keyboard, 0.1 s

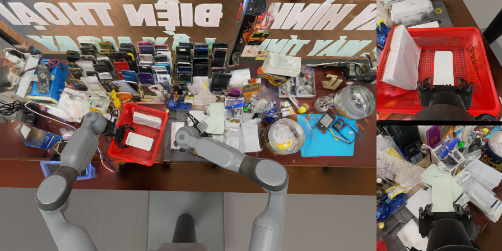R 91 1195 229, 31 90 29, 70 -1 -71, 70. L -312 1246 183, 40 91 -12, -27 0 -96, 88. Camera 1275, 0 98 20, 100 0 0

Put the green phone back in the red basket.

R> a4 r22 s4 q1 x16 L> a1 r13 w1
